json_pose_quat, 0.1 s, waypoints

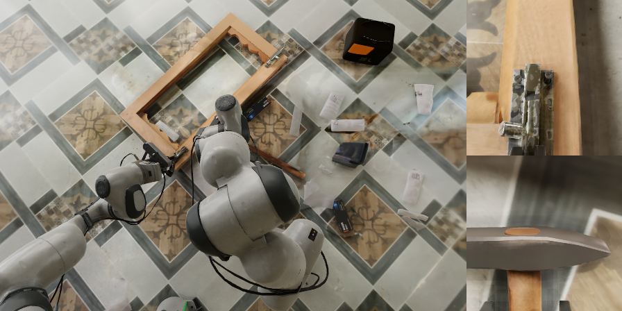R 444 -380 18, -16 -8 -98, 43 -90 0, 45. L 532 -83 53, 12 -55 -83, -98 -22 0, 12. Camera 219 -195 1075, 17 -11 -98, -56 -83 0
{"right": {"position": [0.444, -0.380, 0.018], "rotation": [0.020, 0.971, 0.220, -0.088], "gripper": 0.045}, "left": {"position": [0.532, -0.083, 0.053], "rotation": [0.184, 0.745, -0.598, 0.230], "gripper": 0.012}}

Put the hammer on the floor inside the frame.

{"right": {"position": [0.444, -0.379, 0.017], "rotation": [0.017, 0.971, 0.222, -0.088], "gripper": 0.046}, "left": {"rotation": [0.185, 0.745, -0.598, 0.230], "gripper": 0.000}}
